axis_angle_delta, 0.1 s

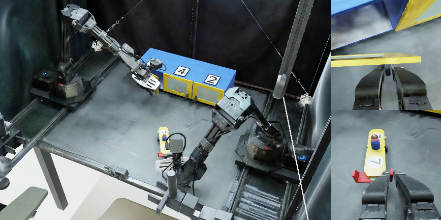R -169 -150 55, 82 44 -35, 48 -88 1, 4. L 151 99 39, 43 -14 -89, -30 -95 0, 8. Camera -963 -468 1076, 67 30 -68, 41 -91 0

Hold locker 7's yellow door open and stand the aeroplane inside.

right position: 0.1 0.1 0.9; rotation: -0.66 0.01 -0.75 0.2; gripper: 0.0
left position: -2.4 1.5 0.0; rotation: 0.05 -0.02 -1.00 12.5; gripper: 0.3
